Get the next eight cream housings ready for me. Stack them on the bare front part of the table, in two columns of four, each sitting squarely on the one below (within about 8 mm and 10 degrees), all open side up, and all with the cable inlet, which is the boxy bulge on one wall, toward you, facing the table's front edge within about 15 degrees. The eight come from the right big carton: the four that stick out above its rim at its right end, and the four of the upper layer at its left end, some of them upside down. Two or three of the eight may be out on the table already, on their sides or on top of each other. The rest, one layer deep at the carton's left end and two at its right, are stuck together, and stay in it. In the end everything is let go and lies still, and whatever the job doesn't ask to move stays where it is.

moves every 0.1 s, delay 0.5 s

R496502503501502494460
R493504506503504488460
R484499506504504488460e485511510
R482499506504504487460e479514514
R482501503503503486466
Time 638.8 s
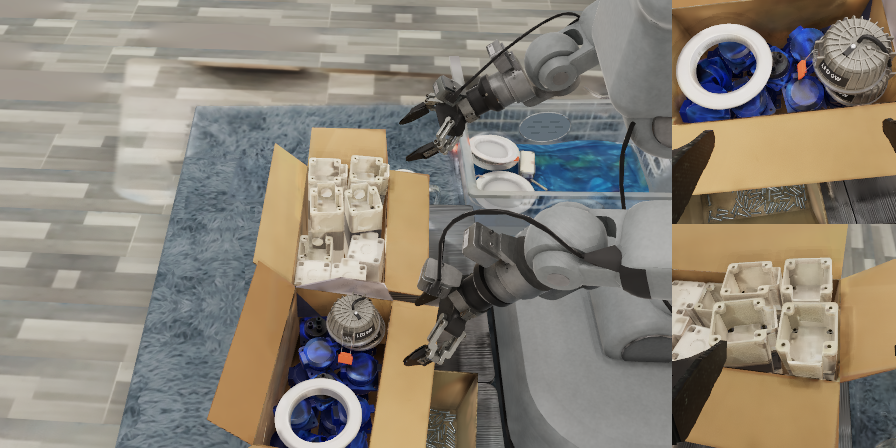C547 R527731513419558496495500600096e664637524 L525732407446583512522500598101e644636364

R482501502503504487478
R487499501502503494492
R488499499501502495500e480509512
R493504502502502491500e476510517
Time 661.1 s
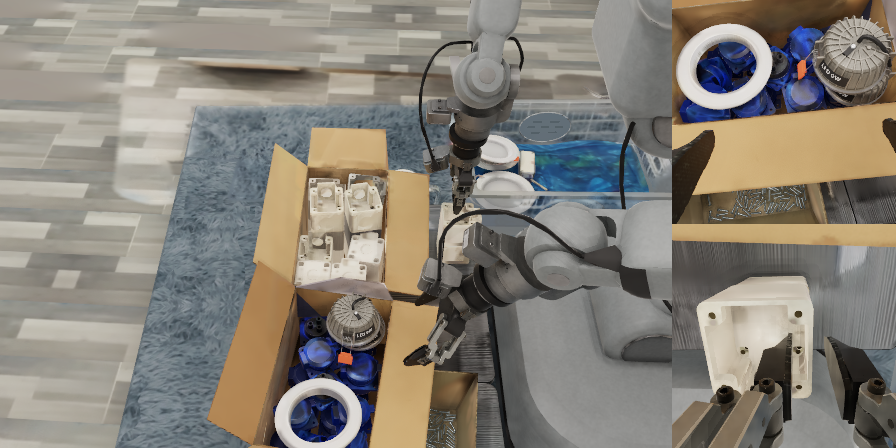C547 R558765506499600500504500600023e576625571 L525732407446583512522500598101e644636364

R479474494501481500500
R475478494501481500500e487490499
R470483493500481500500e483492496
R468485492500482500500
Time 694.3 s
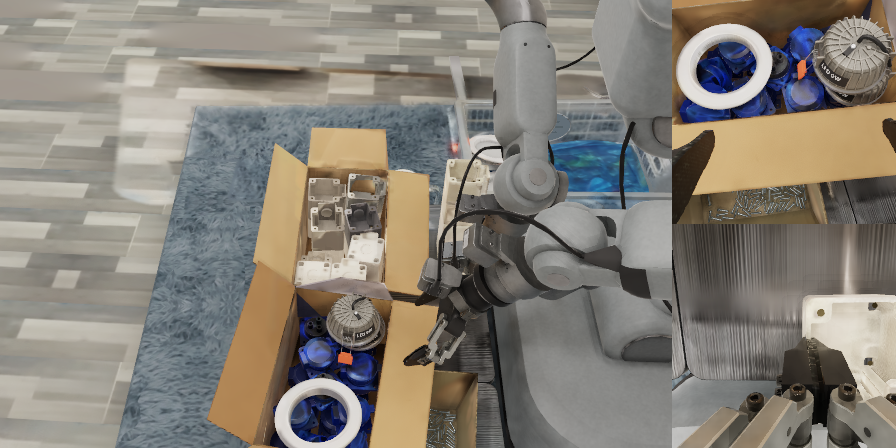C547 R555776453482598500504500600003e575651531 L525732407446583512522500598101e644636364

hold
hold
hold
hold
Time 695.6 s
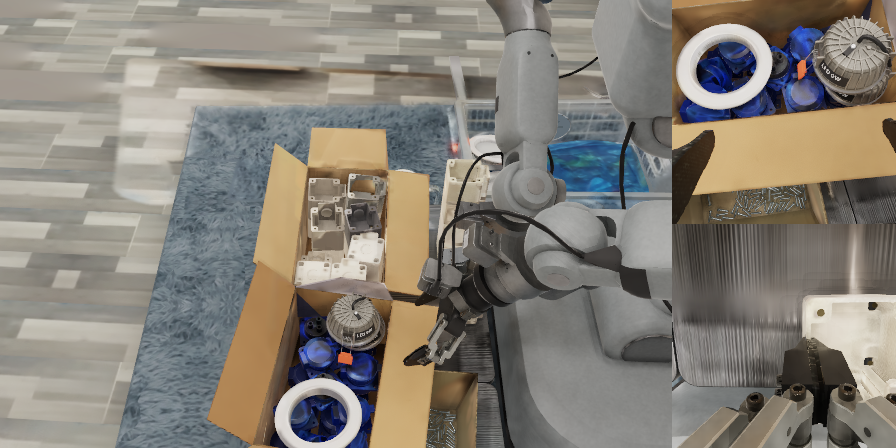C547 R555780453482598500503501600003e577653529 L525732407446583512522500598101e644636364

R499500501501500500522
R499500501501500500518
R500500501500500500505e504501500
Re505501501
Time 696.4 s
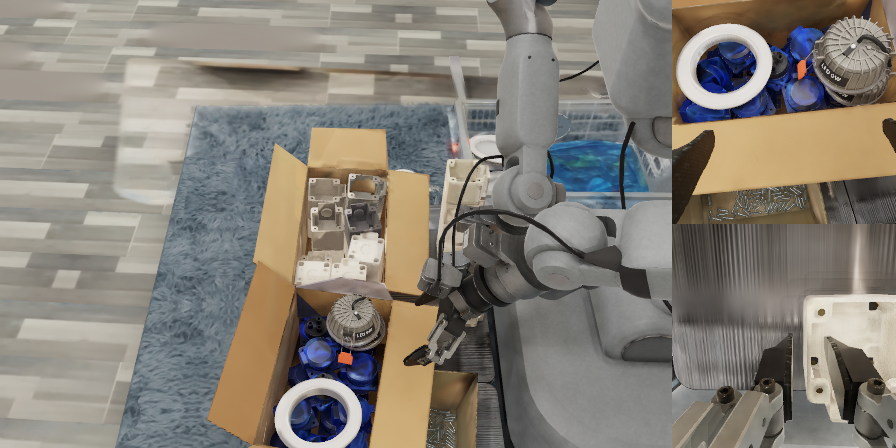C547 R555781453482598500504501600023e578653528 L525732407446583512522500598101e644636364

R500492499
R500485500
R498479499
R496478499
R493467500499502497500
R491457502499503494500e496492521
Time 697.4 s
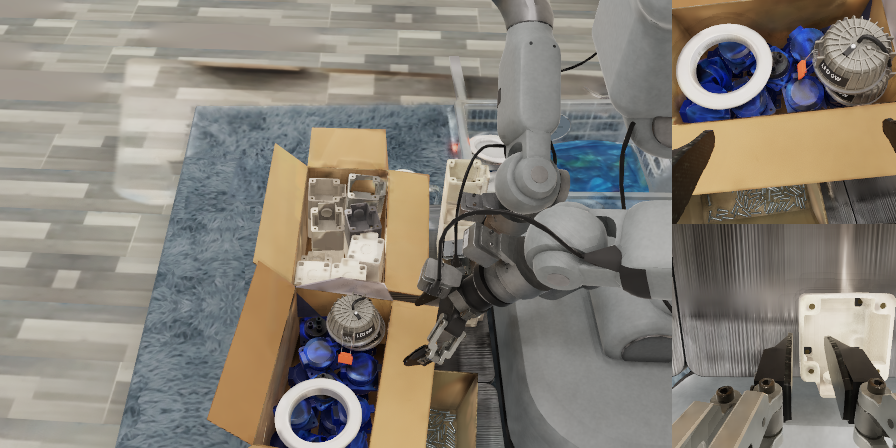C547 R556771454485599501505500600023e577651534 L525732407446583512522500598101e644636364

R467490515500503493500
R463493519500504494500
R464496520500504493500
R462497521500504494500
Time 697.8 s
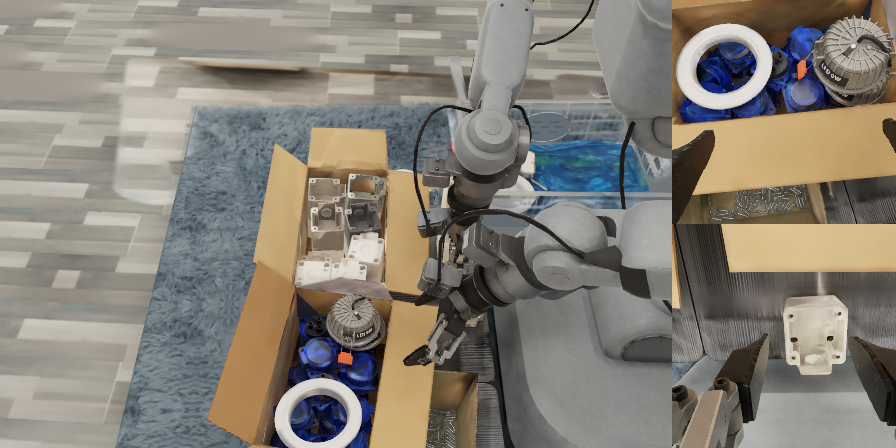C547 R545757460499600499509501600062e573646541 L525732407446583512522500598101e644636364

R473498513500503497500
R479500511500502497500
R482501509500502495500
R476501512500503496500
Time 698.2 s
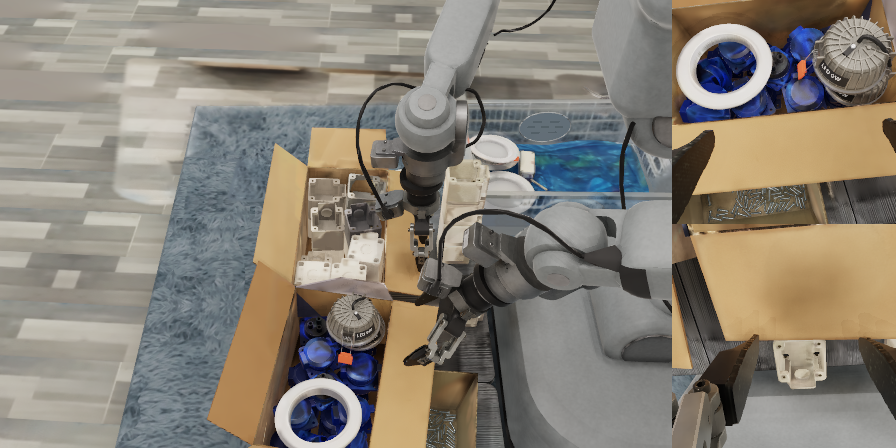C547 R534754466511599498513500599065e566642542 L525732407446583512522500598101e644636364

R480501510500502497500e483489496
R488501506e485489498
R490502506501500499500
R493504505500501498500
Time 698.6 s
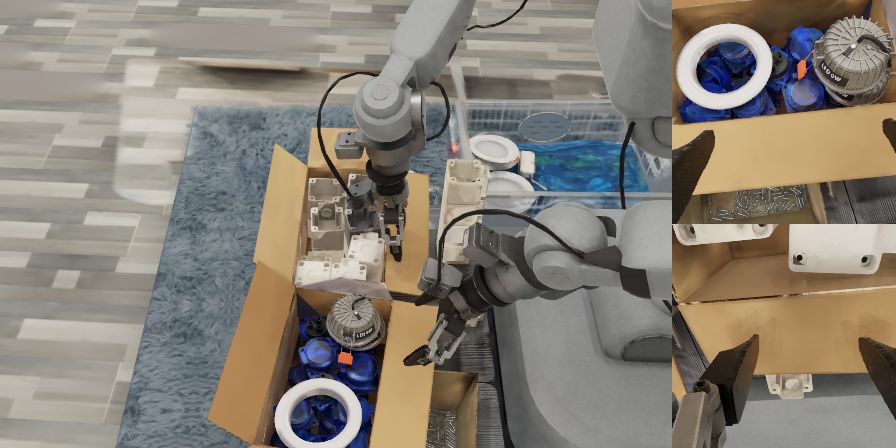C547 R525754470518598497516500599065e561640541 L525732407446583512522500598101e644636364

R493505505
R492504505500501498500e488492496
R492503503e486490495
R490504507501501499500
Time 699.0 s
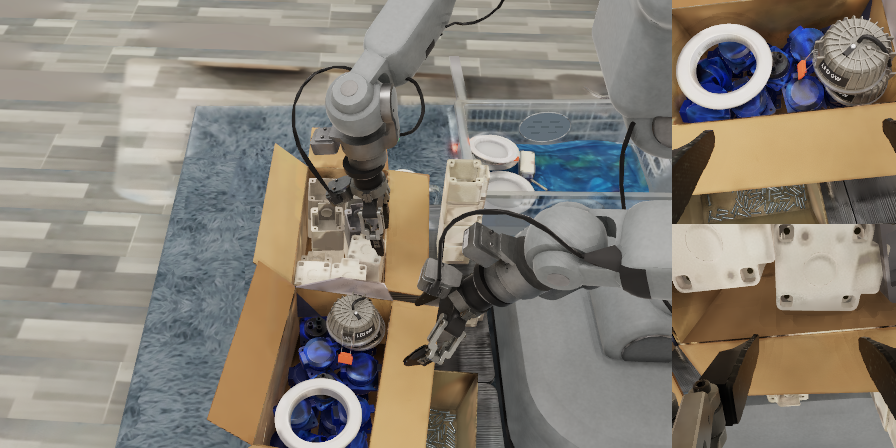C547 R520754473521598497517500599065e556637540 L525732407446583512522500598101e644636364

R494504506
R496502503
R498500501e495496499
Re495496499
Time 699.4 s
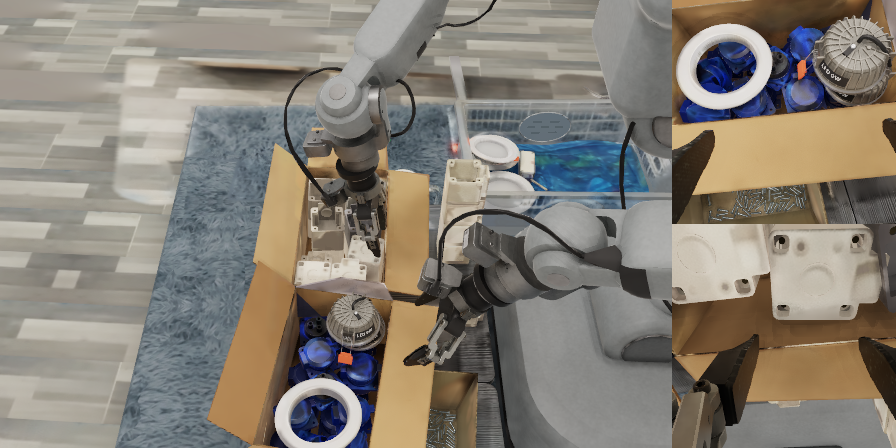C547 R518756474524597496519500598065e553635538 L525732407446583512522500598101e644636364

R498500501
hold
hold
R500503500 L505493504506503497460
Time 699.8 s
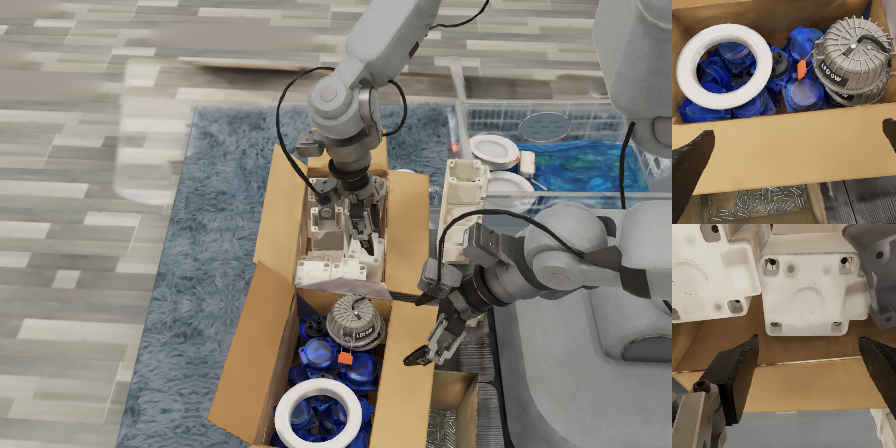C547 R517757475525597496519499598065e551634537 L525732407446583512522500598101e644636364

R501507500500499501500 L511486508513507495460
R502510501 L510482506515508495460e491477461
R505512501501499501500 L511483508515508495460e486477460
R505512501e495497496 L511484511514509495467
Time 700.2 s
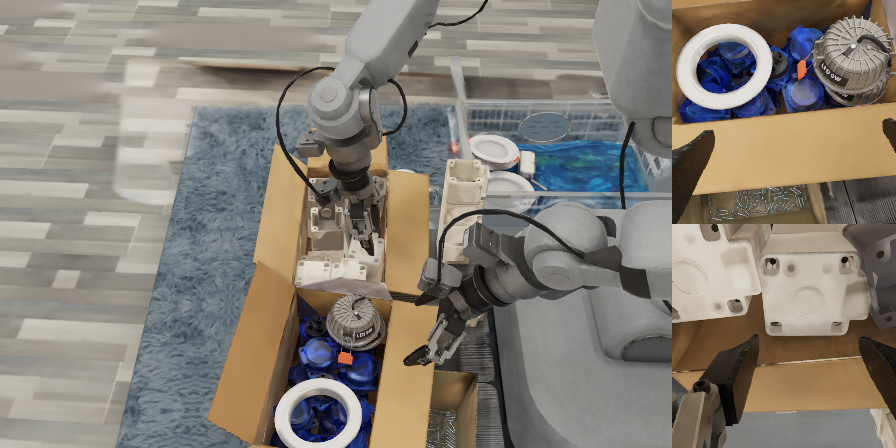C547 R517757475525597496519499598065e551634537 L525732407446583512522500598101e644635362

R506511500e494496495 L512486513514509494480
R502510503 L512488513515508493493e477483470
R501510502 L510488512515508494500e472483469
R502508502 L511490513514509494500
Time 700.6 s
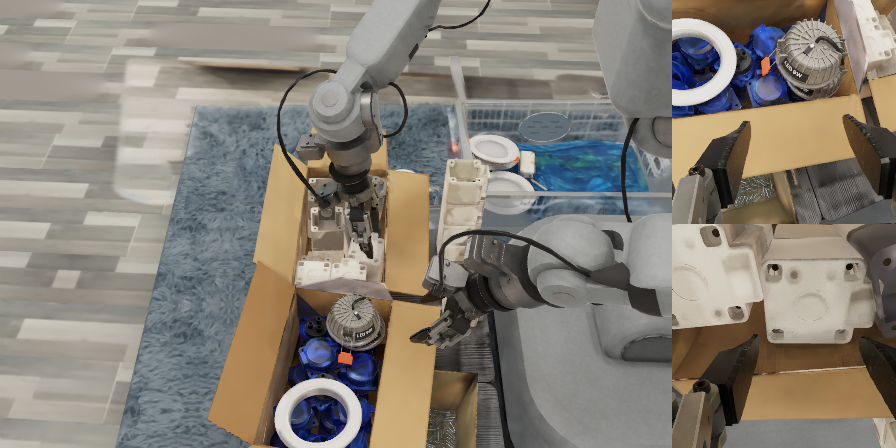C547 R516760475523597496518499598065e551634536 L530726413455582536531477592047e641629352

R504506501 L512490515515509494500
R503504501500500500480 L511490515515509494500e472494484
R502502500500500500480e494495498 L510491515515508493500e469496485
R502502501500500500485e492493498 L511492515515509493500
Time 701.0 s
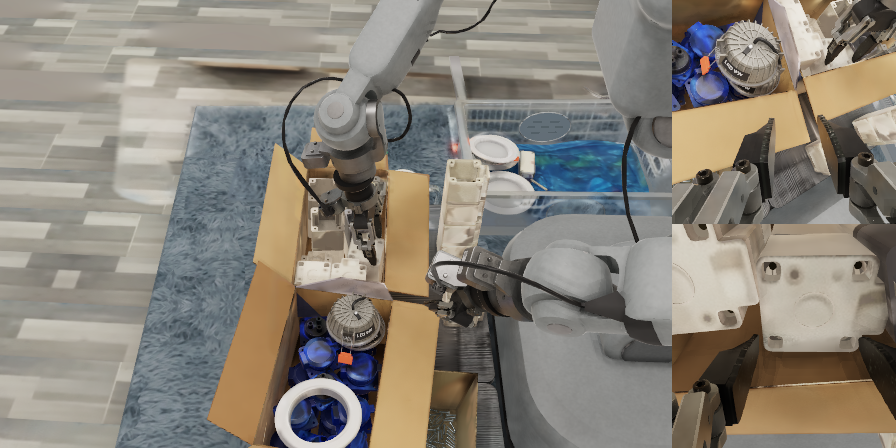C547 R517763475522597497518499598065e550634534 L535720420468574559539454580027e633623341

R502502502501499500486 L511492516515509494500
R502494501501499500486 L509492516515508494500
R501486500 L509492517515508493500e473511502
R500481498 L510493518515508493500e470512504
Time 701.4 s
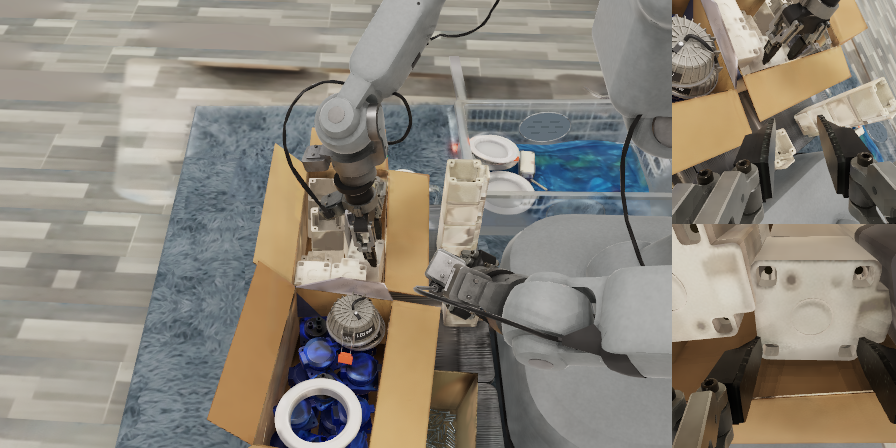C547 R518765475522597496519499598060e549634533 L541714429486558580543431558027e622622335

R500480497 L510493517515508494500
R499480497 L509493519516508494500
R499480496 L509494519516509493500
R499480496 L507496519514508494500e469520517
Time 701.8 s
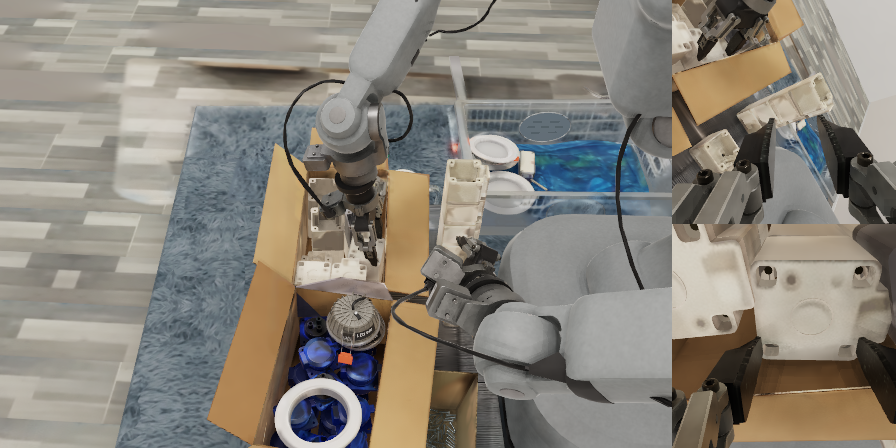C547 R518762475522597497518498598060e548631534 L545709435499541591542417538027e614625336

R498479497 L506498519513507494500e467518518
R498481497497499500490 L504500511508505496500
R498482497496499500490 L500503504
R499484499494498501490 L499502499
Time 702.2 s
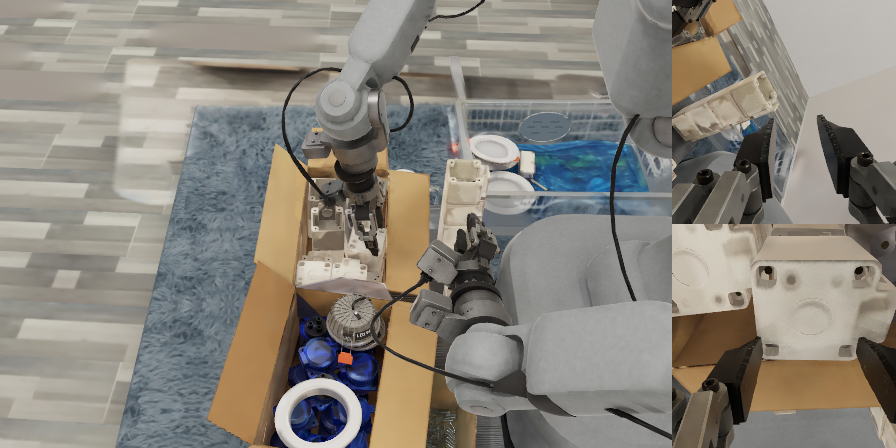C547 R518755475523597498518498598060e547629539 L550704443514518597537408512027e603632340

R499485498491497502490 Le491494494
R500484500488496503490 Le489492493
R501482500487496503490 L501502498
R503478500485495503490 L499500500
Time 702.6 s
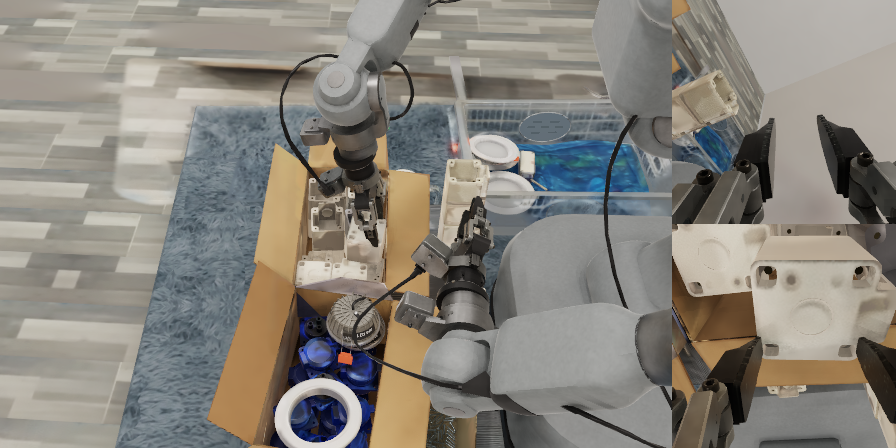C547 R518748474523597495518501598060e547626543 L551704448521505598532405498027e595637345

R504475499482494503490e511479533
R506475501482494504490e512476533
R508477504483494504490 Le490492493
R514478502483493503490 Le489492493
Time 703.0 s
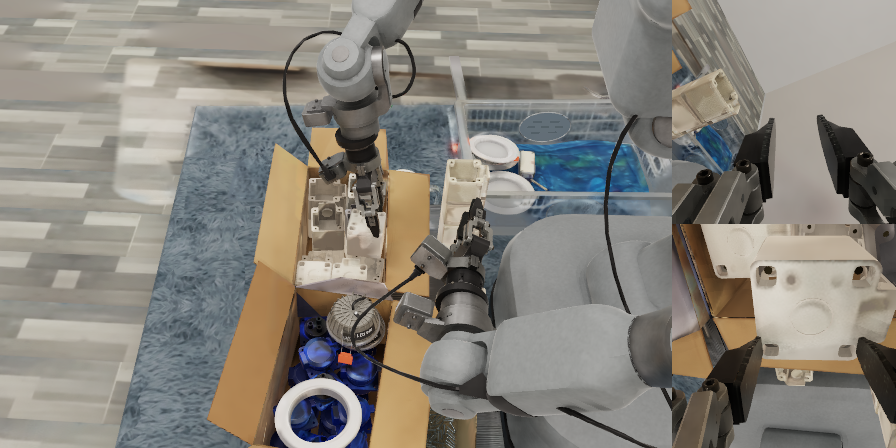C547 R518742473520596481512517598060e550621553 L552704448522505597532405498027e593636344

R514479502483494503490 L502501499
R517480499482494503490e510483518
R519482501483494503490e507484515
R519485501483494503490
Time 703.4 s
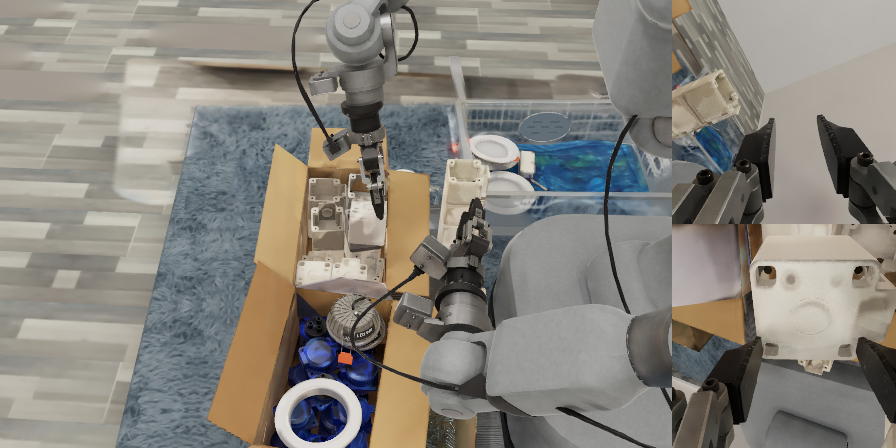C547 R519731472517589458502543590060e556614565 L551703448521505598532405498027e592635343

R520486500483494502490 Le492494495
R522490500483495502490 Le492494495
R523492500483495503490e499497501 L501501499
R525495499483494502490e494499497
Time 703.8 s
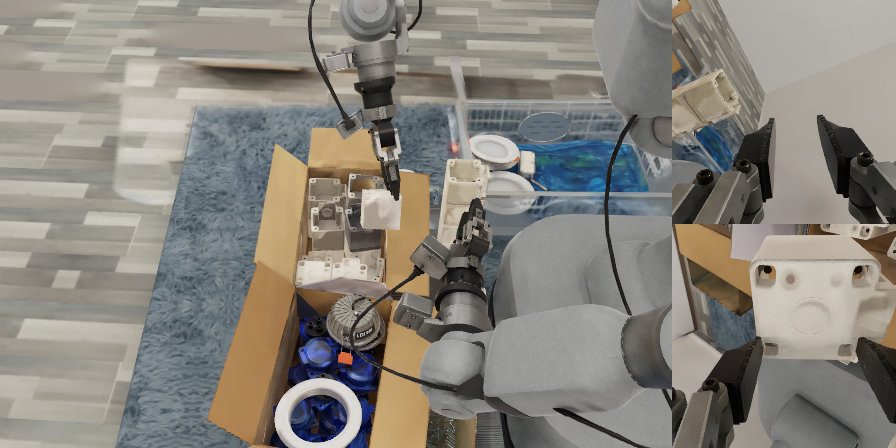C547 R526721471517574435490567574060e562610574 L552704448522505598532405498027e590634342

R525496499484493503490
R522498497484495503490
R526499497483495502490
R524501496485494502490 Le493495496
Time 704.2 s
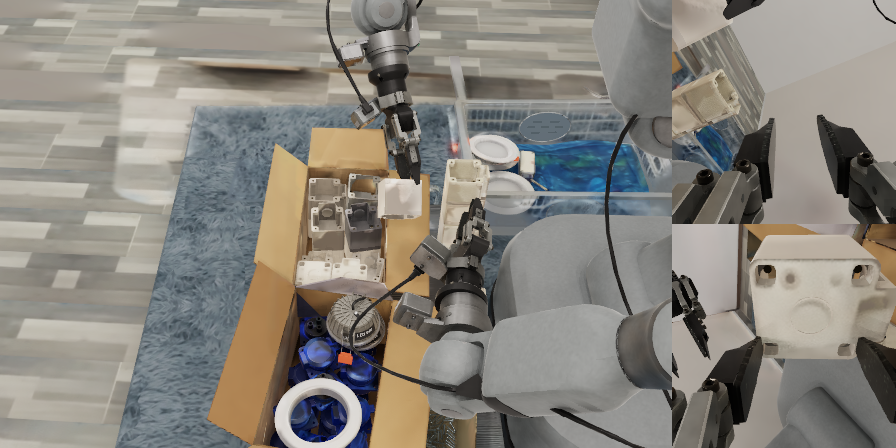C547 R533715469519557420483582555060e565609576 L551704448522505597532405498027e588633342

R520503497488495502490 Le493495496
R515503497490497502490 L502502499
R510504500495498500490
R509503500496498500490
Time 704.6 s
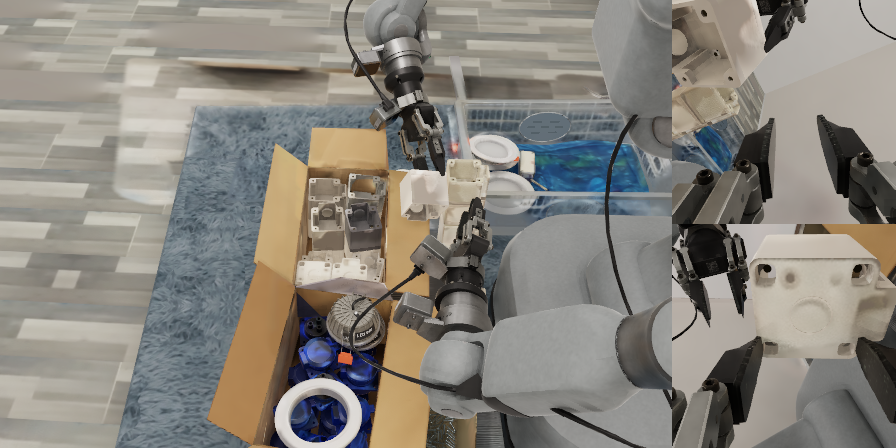C547 R542712467525536410474592530060e564612573 L551704448521505598532405498027e588633341

R508501499494498501490
R510502498495498501490
R508502499496499500490
R507501499496499500490
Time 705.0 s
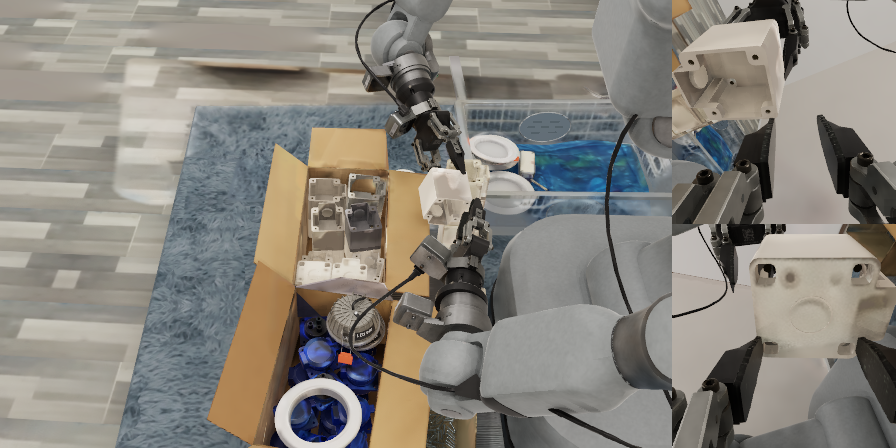C547 R548712465529524407470594515060e564619569 L552704448522506598532405498027e586632341

R507502498496498501490 Le495496497
R506501498495498501490 Le494495497
R504501499497499500490
R503502501
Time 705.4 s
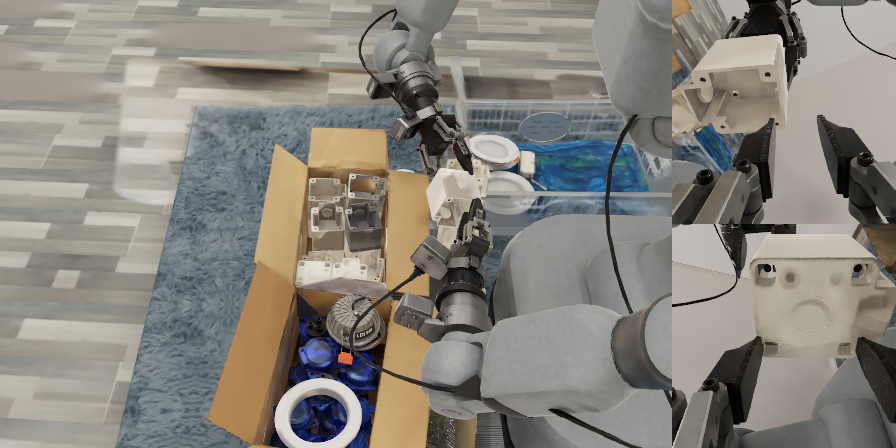C547 R551711465530518406468595507060e564622566 L552704448521505598532405498027e586632341

hold
hold
hold
hold
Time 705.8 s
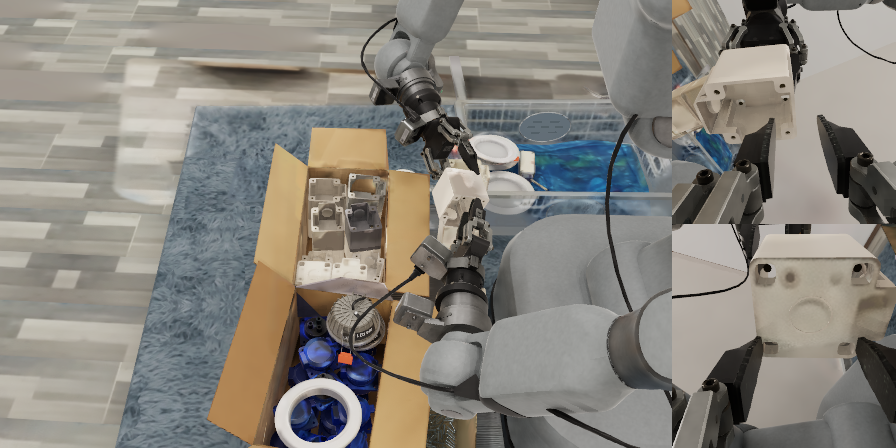C547 R553712464532512406467595501060e563625564 L552704448521505598532405498027e585631340

hold
hold
hold
hold
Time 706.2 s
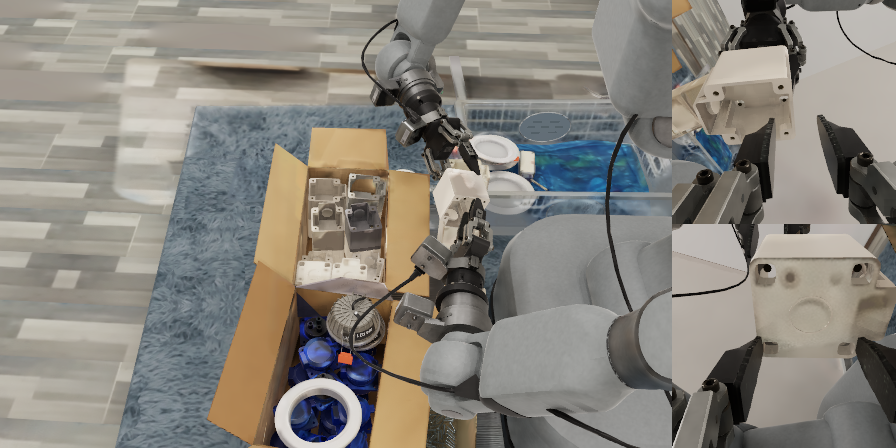C547 R553712464532513406467595501060e564625563 L552704448521505598532405498027e585631340

L501501507499500499500
L502502513499500497500
L505499519
L506499520
L506499517
L505499514
L504499510
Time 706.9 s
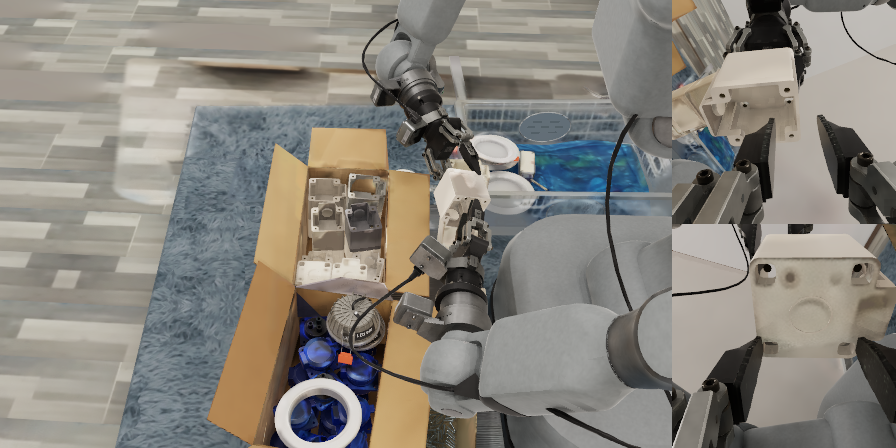C547 R554712464532513406468595501060e564625564 L551705450521507598530405500027e585631341

L503499507
L503499504500501499474
L502499503500501500474
L501499502501500500484
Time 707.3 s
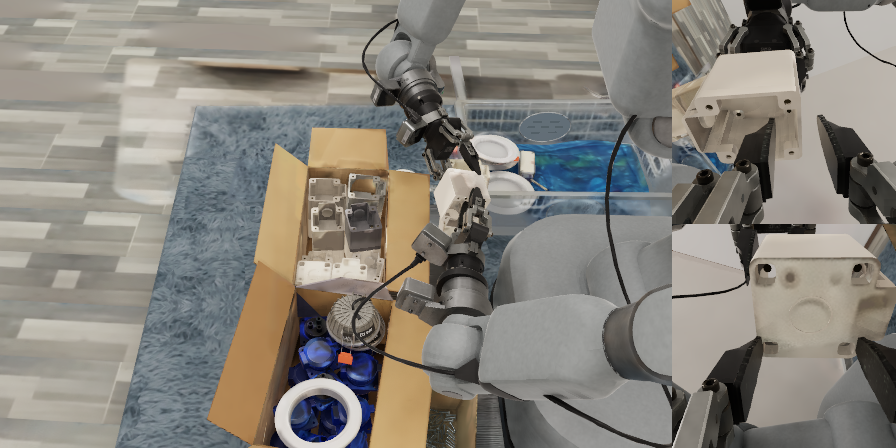C547 R554712464532513406468595501060e564625564 L553705456521506598530405500027e585633342

L501499501
L501499501
hold
R499500500500500500520
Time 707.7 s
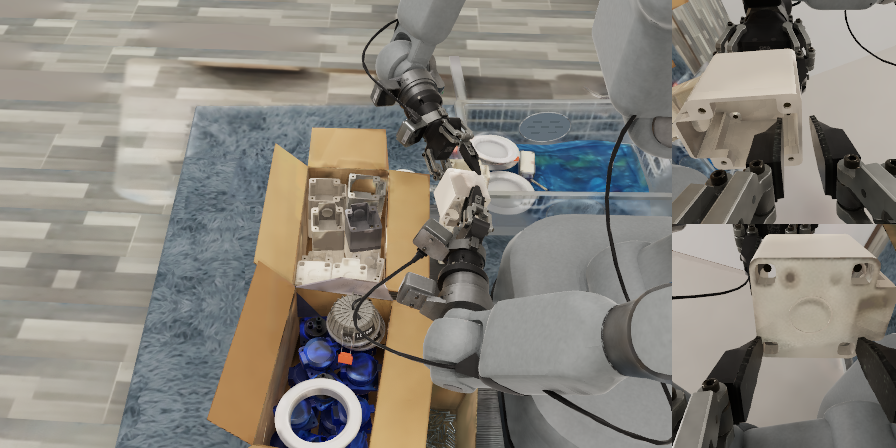C547 R554712464532512406468595501060e564625564 L553705457522506597529404500003e585634343

R499500500500500500520
R499500500500500500517
R499500500500500500505
hold
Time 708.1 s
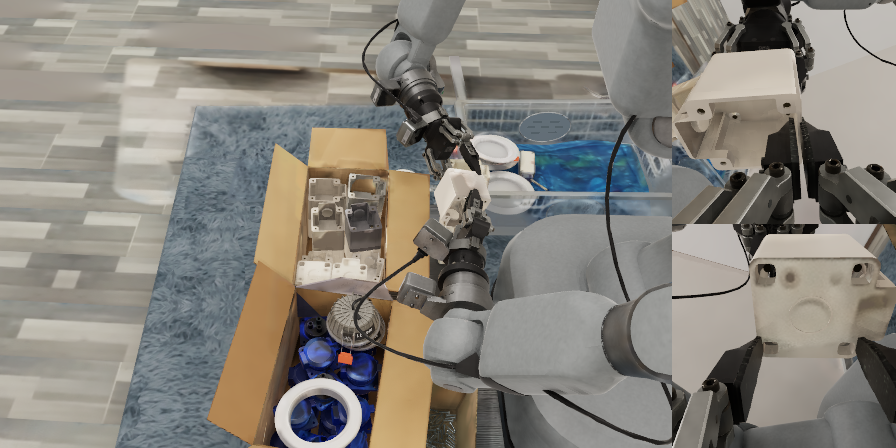C547 R554712464532512406468595501061e564625564 L554705457522506597530404499003e585634343

hold
hold
R495498513 L501501493499499498498
R490496526 L503502485497497497498
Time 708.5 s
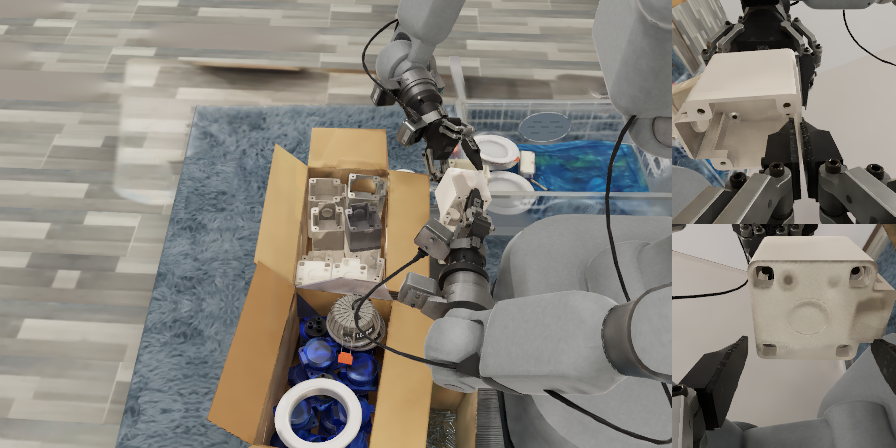C547 R554712464532513406468595501079e564625564 L554705458522506597529404499003e585633343

R478507526508504500496 L505509486494493492498
R471517518515507499500 L506513492492490488498
R480509507510505500500 L508509498495494492498e507492492
R481509500509505500500 L506508499495494492498e505492492
R475516497513507499500 L503512500493492490498
R478511498510505499500 L508509500495495491498
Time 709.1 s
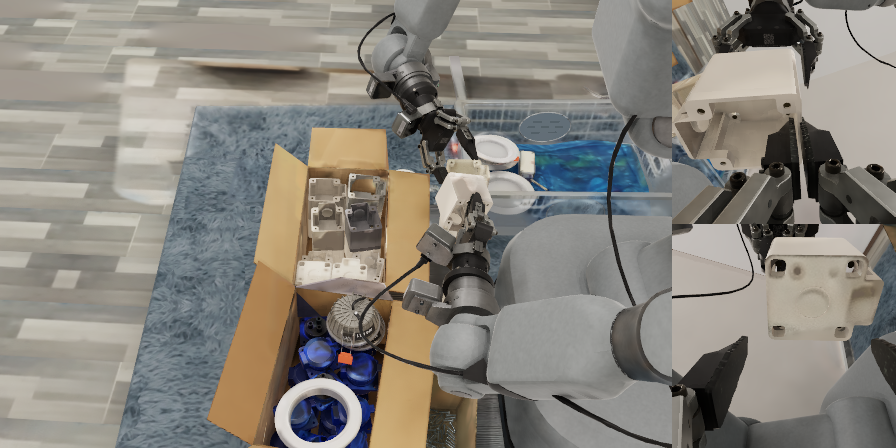C547 R549713471530516406468595506078e564623565 L554706454516509598524403505003e587632341

R478510496510505499500 L507509501495494491498
R473518496514507499500e500498502 L502512501493491490498
R478510495509505500500e500499501 L506509501494494492498
R478510494509505500500 L506508502495494492498
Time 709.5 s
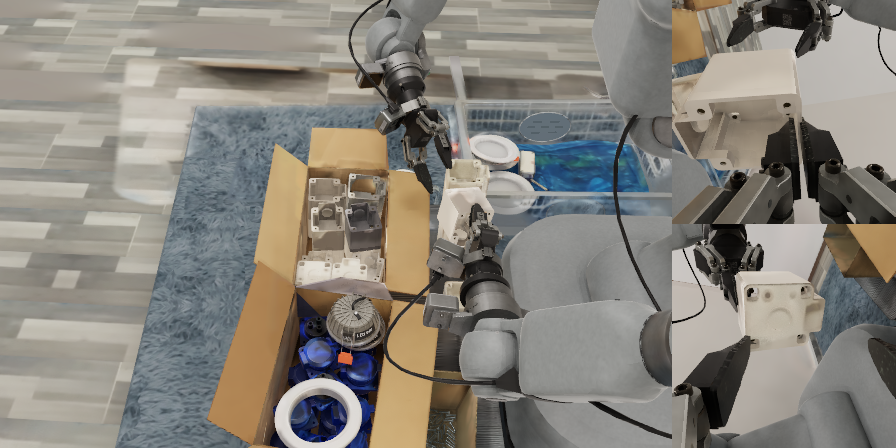C547 R540720473522533408471592526075e563619568 L555711454506516599509402515003e591629337

R475519495514507499500 L503510502493491490498
R479510492510505500500 L505508501494493492498e502493495
R480511492509505499500 L505507503495494492498e501494496
R475519494513507499500 L505512503493492489498
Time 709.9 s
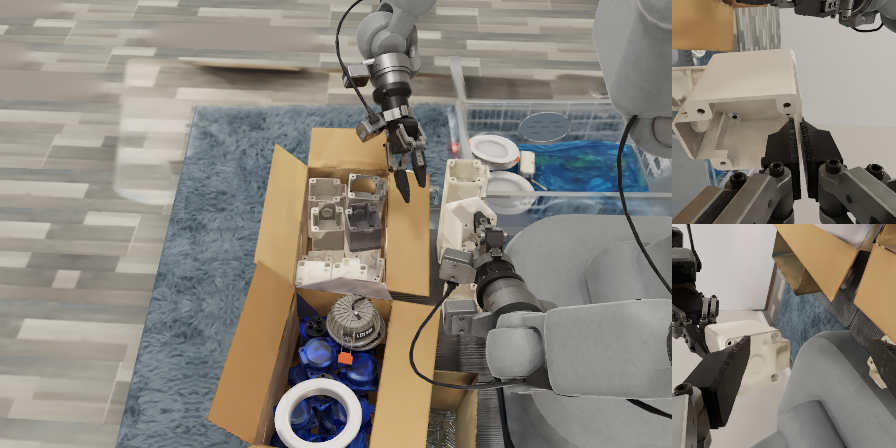C547 R530727472515549414476586545075e562617569 L557715455498525597494403524003e596627335

R479512493510505500500e486497490 L506508503495494491498
R479511492510504499500e483496488 L506507503495494492498
R476520496515506499500 L501512501493491490498
R481514494510505500500 L504508503495493492498
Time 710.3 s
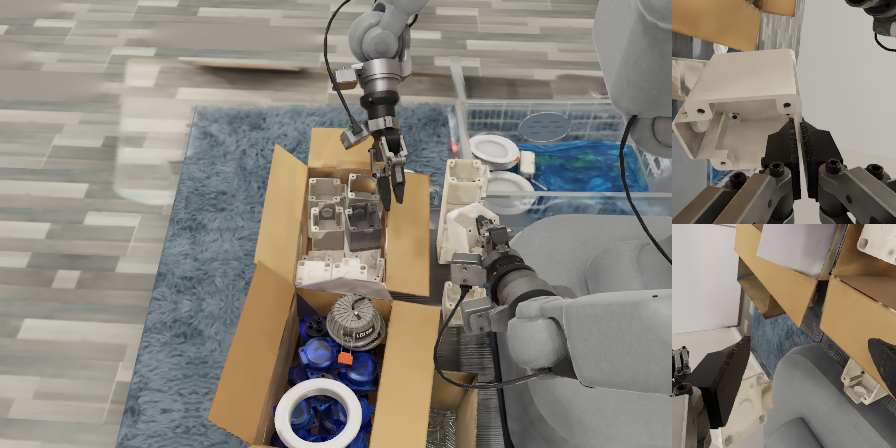C547 R520735471509563423483577562075e560617567 L557719455490534593477408532003e599625334

R481512492509505499500 L504507504495493492498
R474521495514507499500e481503477 L503510504493491490498
R479514491510505500500e481500478 L504507505496494492498
R480515494511504500500 L504506506496494492498
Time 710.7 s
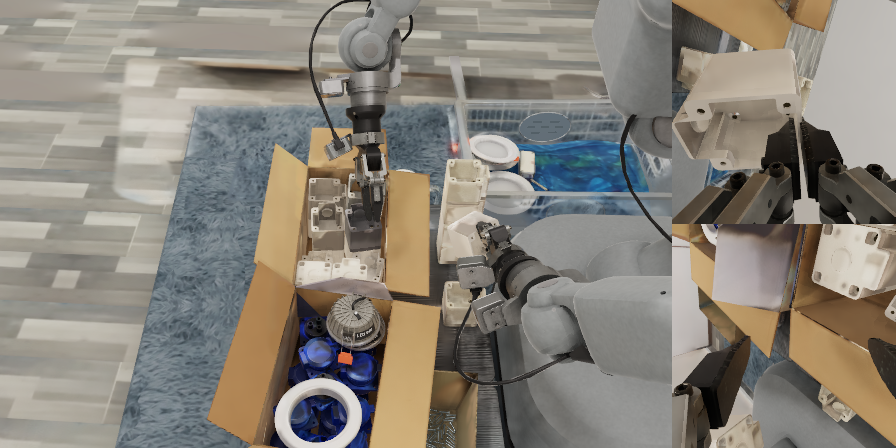C547 R512741469504575434489566574075e555617563 L558723456486543589463414536003e601625334

R477524500516507498500 L502512503493491490498
R481515493511505499500 L504506506495494492498
R483515492509505500500 L504507506495493491498
R482523499512507499500 L502512504493490489498
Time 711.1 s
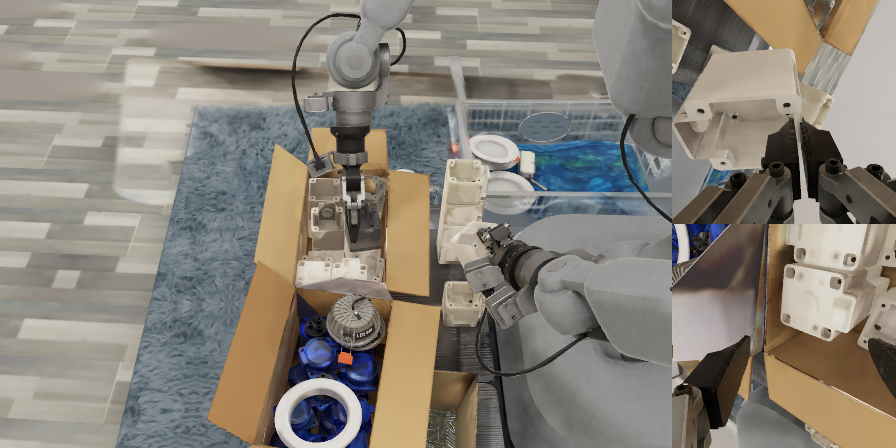C547 R503748466501585447497553585075e549620554 L559727457482553583448423538003e604626334

R490514493507504500500 L504513507492489487498
R496504498 L504513507492489487498
R499503507 L502511508492489487498
R500502503e496496498 L503512507492489487498
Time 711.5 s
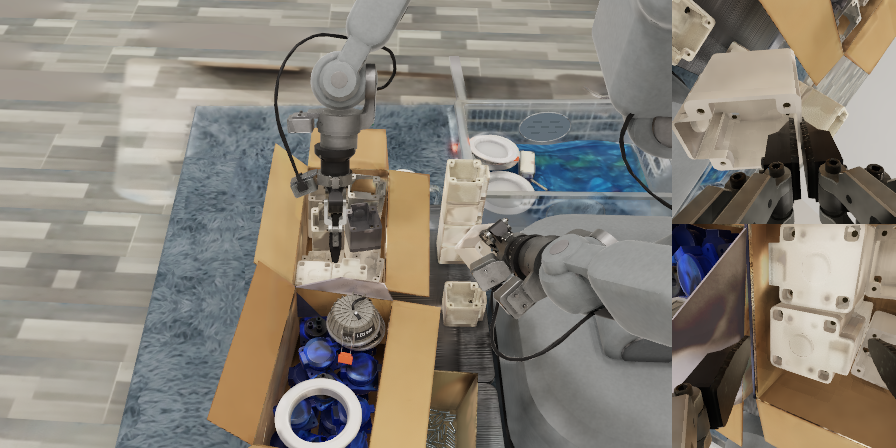C547 R496756465499593463505537593075e544622544 L560732458480564575433435537003e606629337

R501502501e495495497 L501512508493489487498
L500513507492489487498e506520524
L499514506491489488498e505521526
L500514506492488488498
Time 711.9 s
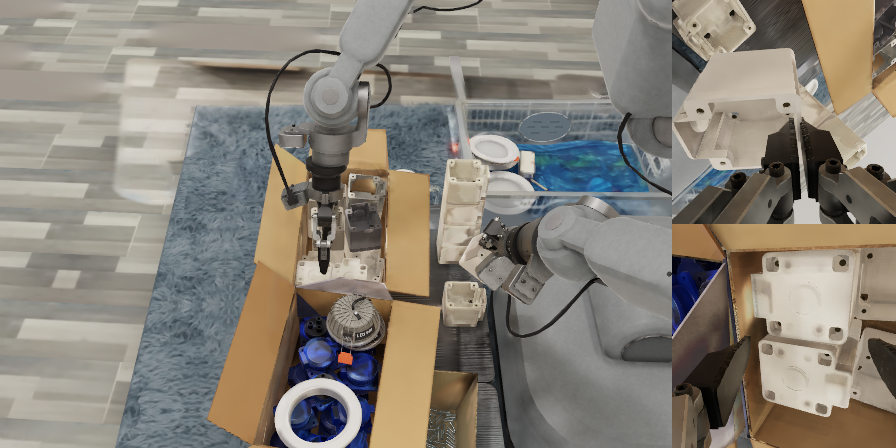C547 R494758463498594466508534594075e543624539 L562738460482576562417455532003e608634343

L501509503496493493498
L498508502496494494498
L500511500494493492498
L498509505495494492498
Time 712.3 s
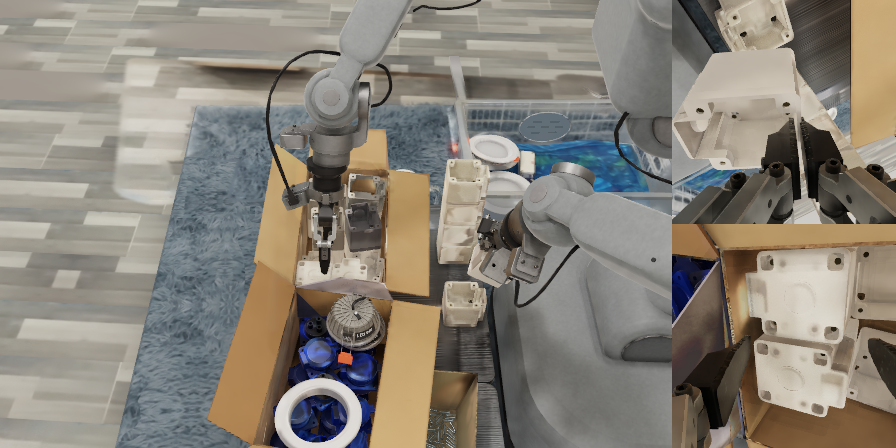C547 R494758464498594467507534594075e542623539 L562743463487585551407473523003e609641350

L498506502497497495498e505509516
Re496496498 L497505500497497496498e508507515
Re495495498 L500506499497495495498
L499507500497495495498
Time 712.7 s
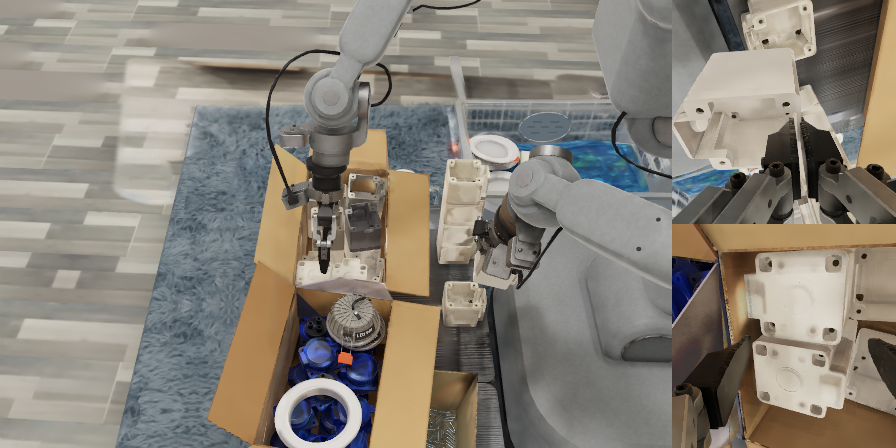C547 R494758464498594467507533594075e542623539 L563747464493590543402485514003e610646357

L498507500496496495498
L497506501496496495498e504508519
L498504501498498497498e510506517
L501503500
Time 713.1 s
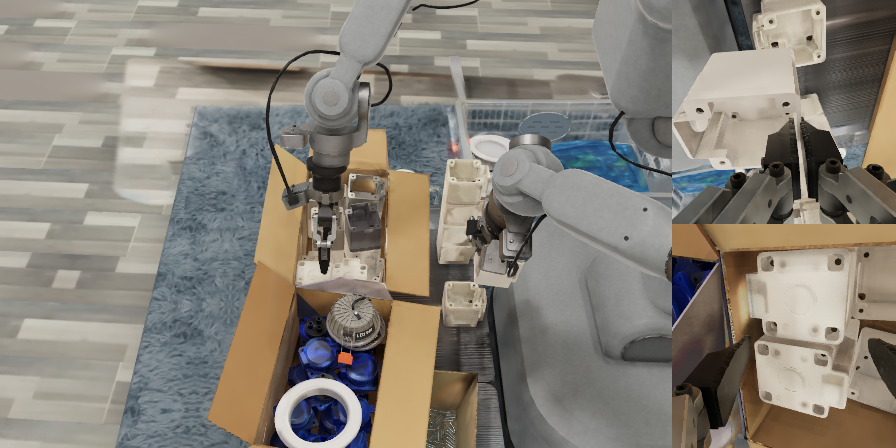C547 R494758464498594467507533594075e541622538 L562749465497592539401493508003e610650364

L502502497
hold
hold
hold
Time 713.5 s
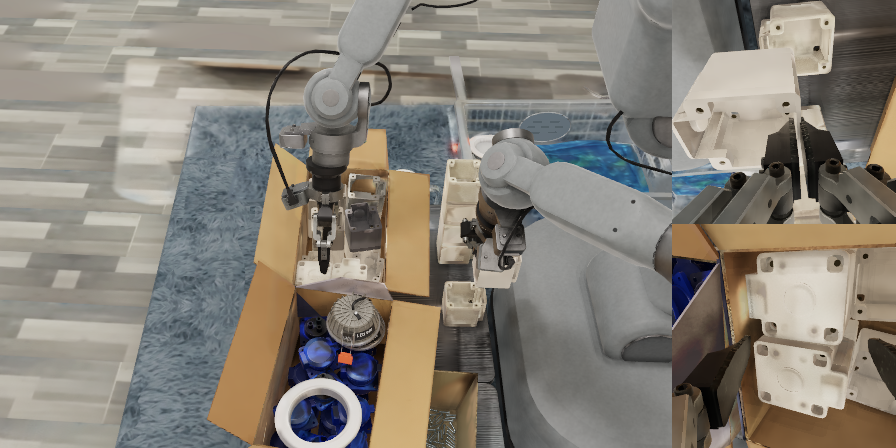C547 R494758464498594467507533594075e541622538 L561751465501594535400500503003e611652369

hold
R500503499500499498500 L492505499
R499506498501498496500 L485510499
R498508499501499495500 L476518498e495507517
R500509500501499495500 L474524498e494509522
R501507502501500497500 L482519498
R501507500 L488516497
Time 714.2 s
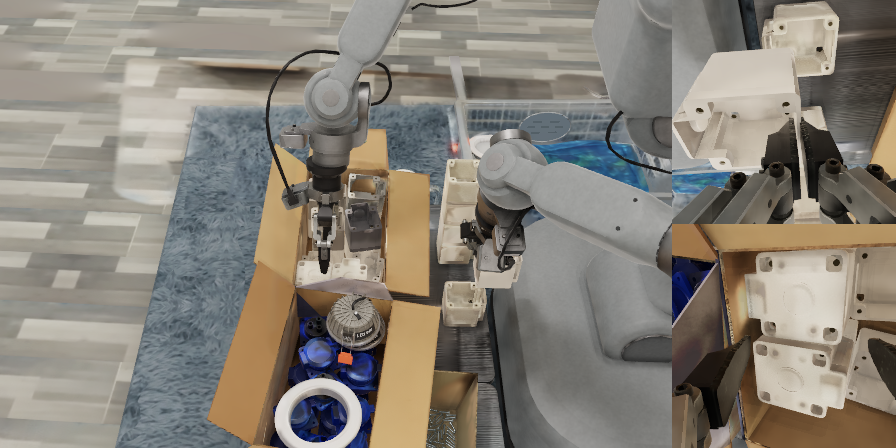C547 R494759463500594467507533594075e540622536 L560752465501594534400500504003e611653372

R502509499 L490515499
R503510498 L493513499
R503510499 L497509499
R503510500 L500506501
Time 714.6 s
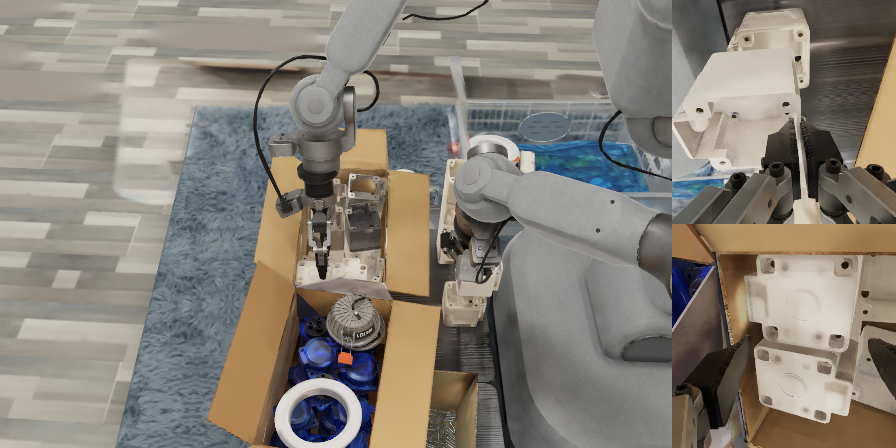C547 R493761462505594467507532594075e539623531 L553759464501594534400500503003e609655377

R504511499 L499504501
R504511499 L499503501
R504510500e500503489 L498502501
R503508500 L499500502500499501523
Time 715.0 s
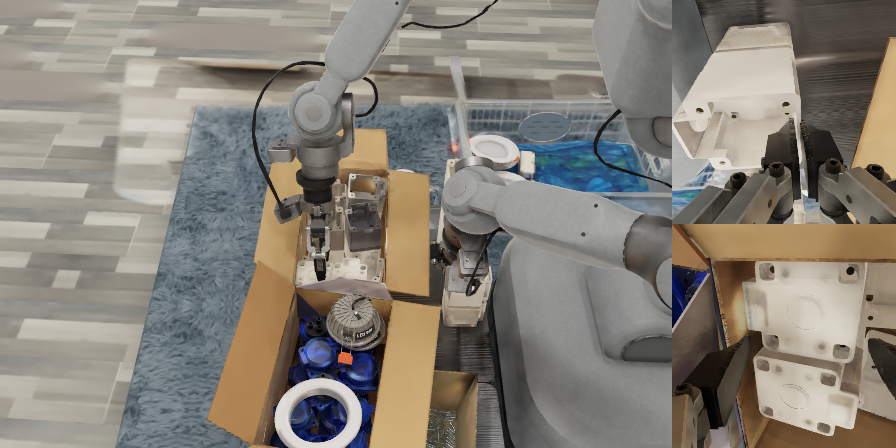C547 R493764461505594467508532594075e540626527 L550764464501594534400500503003e607656379

R501506502 L499500502500499501523
R500503501501500500470 L500500501500500500518
R503503501501499500470 L500500500500500500505
R503502500500499500478
